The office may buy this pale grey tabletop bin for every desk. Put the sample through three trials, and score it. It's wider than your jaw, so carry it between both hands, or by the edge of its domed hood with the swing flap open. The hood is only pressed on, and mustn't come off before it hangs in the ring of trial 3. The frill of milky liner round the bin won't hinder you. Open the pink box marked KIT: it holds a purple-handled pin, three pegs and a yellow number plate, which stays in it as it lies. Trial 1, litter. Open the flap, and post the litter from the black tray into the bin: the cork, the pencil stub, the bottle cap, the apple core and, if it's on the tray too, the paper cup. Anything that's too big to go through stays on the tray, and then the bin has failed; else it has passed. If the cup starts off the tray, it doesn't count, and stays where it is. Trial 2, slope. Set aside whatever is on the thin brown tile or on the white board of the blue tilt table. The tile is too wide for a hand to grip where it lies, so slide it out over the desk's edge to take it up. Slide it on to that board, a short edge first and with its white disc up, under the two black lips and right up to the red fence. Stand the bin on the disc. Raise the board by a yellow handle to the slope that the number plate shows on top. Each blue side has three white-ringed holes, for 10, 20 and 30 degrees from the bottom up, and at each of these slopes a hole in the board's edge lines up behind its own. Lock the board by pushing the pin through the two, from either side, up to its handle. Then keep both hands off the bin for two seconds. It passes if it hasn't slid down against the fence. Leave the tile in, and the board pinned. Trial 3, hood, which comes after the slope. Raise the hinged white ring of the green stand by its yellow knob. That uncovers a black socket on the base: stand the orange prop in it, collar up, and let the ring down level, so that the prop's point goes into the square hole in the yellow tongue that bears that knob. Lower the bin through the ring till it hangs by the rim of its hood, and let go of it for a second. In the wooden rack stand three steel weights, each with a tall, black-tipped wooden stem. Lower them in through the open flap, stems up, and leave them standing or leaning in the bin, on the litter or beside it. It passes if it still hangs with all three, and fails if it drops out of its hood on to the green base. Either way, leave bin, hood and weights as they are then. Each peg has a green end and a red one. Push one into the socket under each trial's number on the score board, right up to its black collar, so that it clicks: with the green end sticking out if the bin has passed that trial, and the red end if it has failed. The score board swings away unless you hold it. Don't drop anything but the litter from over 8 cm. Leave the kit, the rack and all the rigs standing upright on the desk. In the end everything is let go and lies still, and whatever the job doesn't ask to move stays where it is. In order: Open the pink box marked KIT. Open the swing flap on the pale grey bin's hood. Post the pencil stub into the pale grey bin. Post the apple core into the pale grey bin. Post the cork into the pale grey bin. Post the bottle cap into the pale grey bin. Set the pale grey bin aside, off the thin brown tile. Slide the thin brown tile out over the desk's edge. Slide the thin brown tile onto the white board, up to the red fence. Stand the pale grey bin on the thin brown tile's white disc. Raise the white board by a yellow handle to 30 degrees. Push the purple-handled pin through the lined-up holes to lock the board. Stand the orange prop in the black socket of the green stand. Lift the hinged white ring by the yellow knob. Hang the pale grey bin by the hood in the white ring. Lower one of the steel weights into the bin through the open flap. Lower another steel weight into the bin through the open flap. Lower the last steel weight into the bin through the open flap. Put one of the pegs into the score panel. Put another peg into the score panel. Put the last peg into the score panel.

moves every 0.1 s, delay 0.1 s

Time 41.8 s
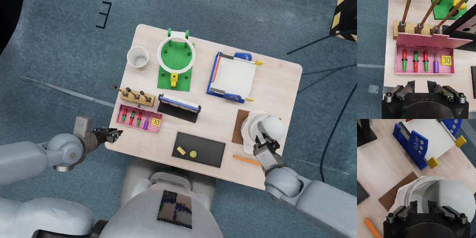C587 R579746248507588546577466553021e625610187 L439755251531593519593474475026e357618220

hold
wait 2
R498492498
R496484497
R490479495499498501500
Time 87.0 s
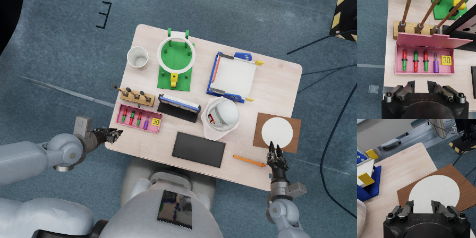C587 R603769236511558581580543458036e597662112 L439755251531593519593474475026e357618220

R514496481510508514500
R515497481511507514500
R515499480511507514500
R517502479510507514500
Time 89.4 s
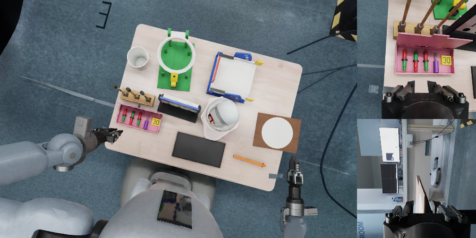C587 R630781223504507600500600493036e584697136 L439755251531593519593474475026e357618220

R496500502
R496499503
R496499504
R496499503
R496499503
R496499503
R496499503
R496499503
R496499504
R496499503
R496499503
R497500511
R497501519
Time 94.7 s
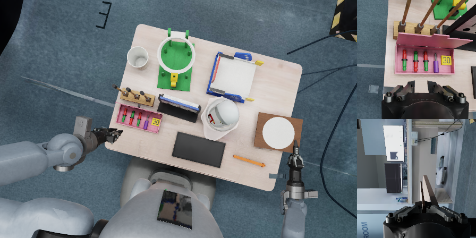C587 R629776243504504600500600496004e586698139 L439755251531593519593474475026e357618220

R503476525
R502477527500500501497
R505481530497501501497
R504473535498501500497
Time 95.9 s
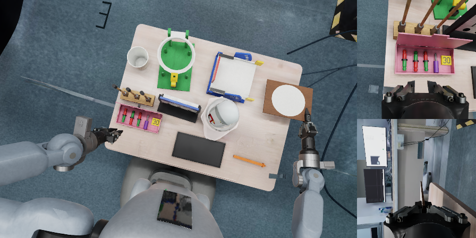C587 R634760278508523597498597477004e593692138 L439755251531593519593474475026e357618220

R499492519
R497488522500500500497
R497491518
R496491514501500501497
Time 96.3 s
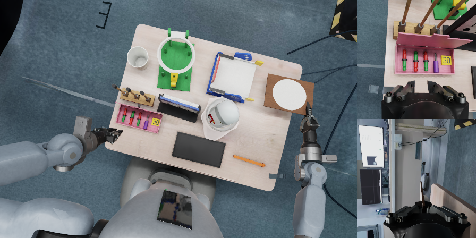C587 R633760283508527596498596473004e593693141 L439755251531593519593474475026e357618220

R496493511
R494495509501501501497
R493496509
R492495509501500501497
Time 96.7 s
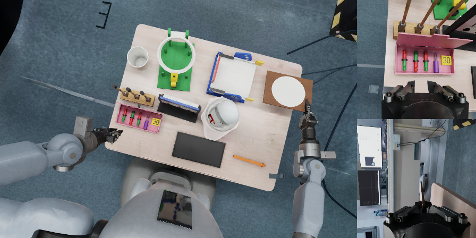C587 R632761286510528596497596472004e593694142 L439755251531593519593474475026e357618220

R494495509
R495493507
R497493505
R499494504
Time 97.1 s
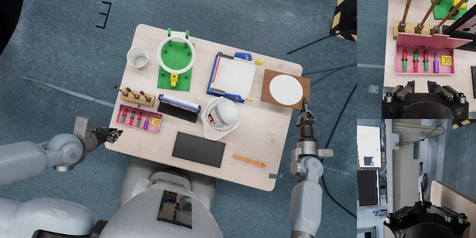C587 R631761287510528595496596472004e592695143 L439755251531593519593474475026e357618220

R499494503
R499494503
R499494503
R499494503
R499494503
R499494503
R499494503
R499495502
R499496502
R500498501
R500498501
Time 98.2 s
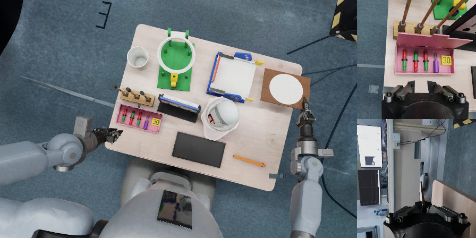C587 R630760288509527596496596473004e592695143 L439755251531593519593474475026e357618220

R500498501
R500498501
R500498501
R500498501
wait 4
R496500501499501500497
R491501501499502500497
R486502502
R484503502
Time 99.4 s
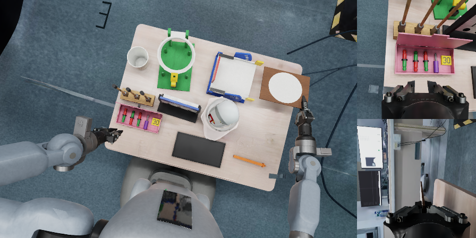C587 R628759289511527596495596473004e591695142 L439755251531593519593474475026e357618220

R483503503
R480504504
R481505504500500499497
R482505504
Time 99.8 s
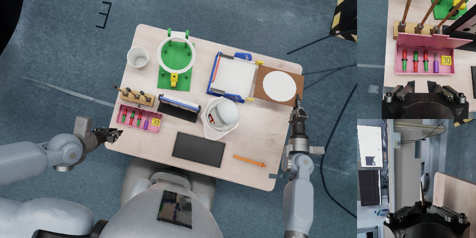C587 R621760291511527596496596473004e588697142 L439755251531593519593474475026e357618220

R484505504502500499497
R485505504
R488510502506500498497
R491511501510500497497e483514511
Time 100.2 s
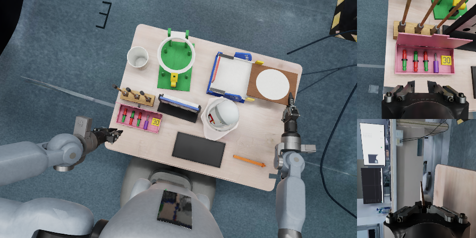C587 R615760293512521597499598479004e584700144 L439755251531593519593474475026e357618220

R491516499509500497497
R491515499509500496497
R488512501507500495497
R484510502504500495497
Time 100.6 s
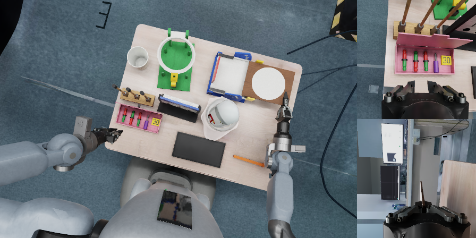C587 R611763293512507599503600493004e579705148 L439755251531593519593474475026e357618220

R482505503503499495497
R482503504503499495497
R482504504
R481505504
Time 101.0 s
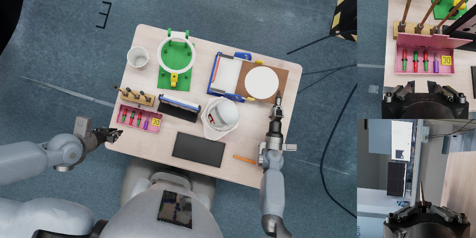C587 R604764295511500599510600499004e575707152 L439755251531593519593474475026e357618220

R481504504
R482503504e487505500
R488502502e490504499
R496502499500501500514
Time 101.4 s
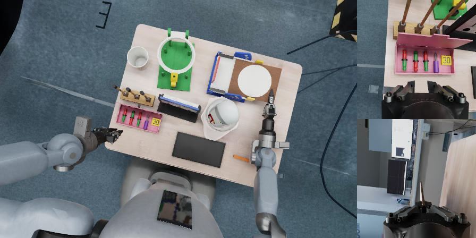C587 R597765297511500599510600499004e572709152 L439755251531593519593474475026e357618220

R501502498500500500513
R500502499499500500510
R500503499
R500502499
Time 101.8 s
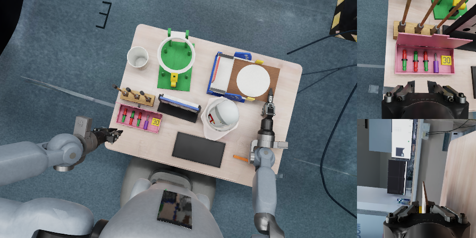C587 R597764297511500599509600499015e571709152 L439755251531593519593474475026e357618220

R501502498
R501503498
R497502499
R493502501
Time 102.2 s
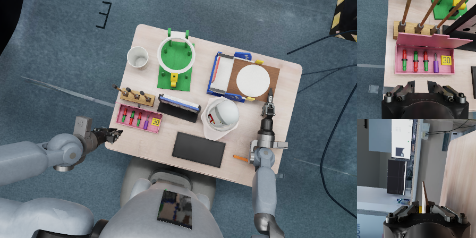C587 R597765297511501599510600498015e571709152 L439755251531593519593474475026e357618220

R490502502
R489502502
R491502501
R492502500
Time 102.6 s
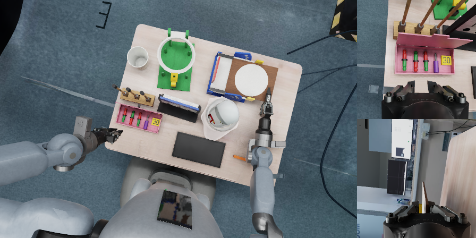C587 R594764297512500599510600498015e569710152 L439755251531593519593474475026e357618220

R491502501
R491502501
R493502501
R496502500
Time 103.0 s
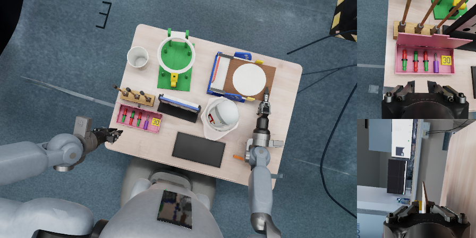C587 R592764298512500599510600498015e569710152 L439755251531593519593474475026e357618220

R497502499
R498502499
R498502499
R498502499
R498502499
R498503499
R498503499
R498502500
R498502500
R499502499
R499502499
R499502500500500500536
R499502500500500500536
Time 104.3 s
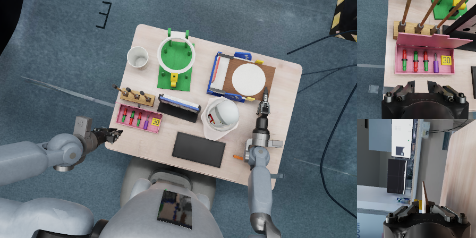C587 R592764298512501599510600498025e568710152 L439755251531593519593474475026e357618220

R499502500500500500525
R499501500500500500507
R499502499
R499502499
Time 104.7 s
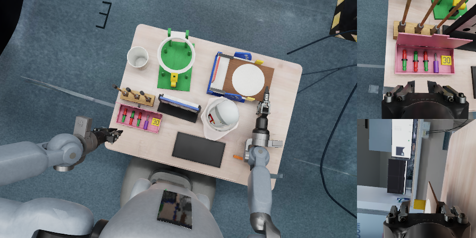C587 R592764298512500599510600499050e569710152 L439755251531593519593474475026e357618220

hold
R507502498
R515502496
R522501494
R526500494
R522501495499497500500
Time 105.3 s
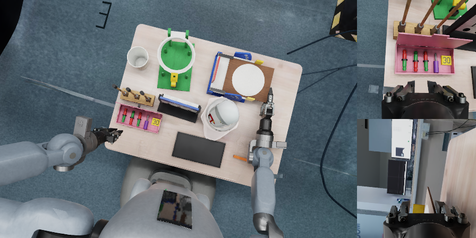C587 R598765296511500599509600499050e572709152 L439755251531593519593474475026e357618220

R519502496497495500500
R512504499495490500460
R503505502493485501460
R501505503492483501460
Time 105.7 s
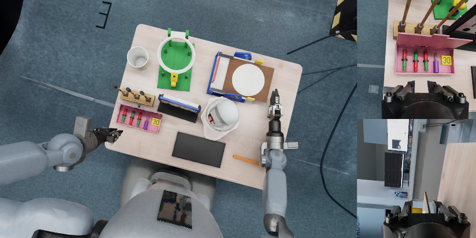C587 R602766296497506600509599494021e580705154 L439755251531593519593474475026e357618220

R500506503492482501479
R501507503492482501494
R503506503492483501500
R503506503492483501500
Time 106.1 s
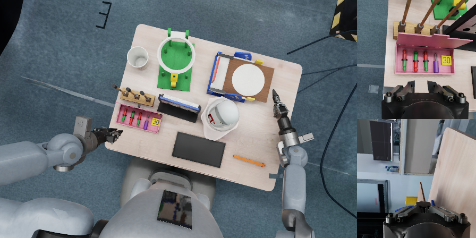C587 R600768297470517594509598485000e591700162 L439755251531593519593474475026e357618220

R502507502492483501500
R500505503494489500500
R497504503496495499500e513489514
R487505502498497500500e509492504
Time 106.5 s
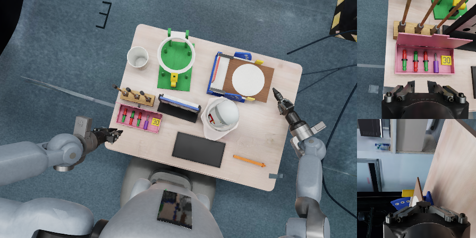C587 R599769298455523586511597479000e597696171 L439755251531593519593474475026e357618220

R485504502
R484500504
R482500504
R488500502e505495498
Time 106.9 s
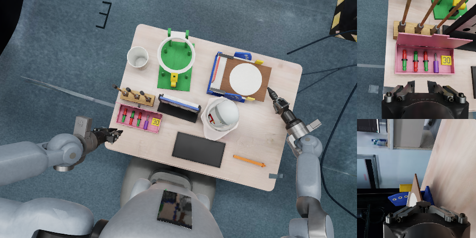C587 R594770299454524585512597479000e599694171 L439755251531593519593474475026e357618220

R490499502e508493500
R491501501
R489500503
R492500502
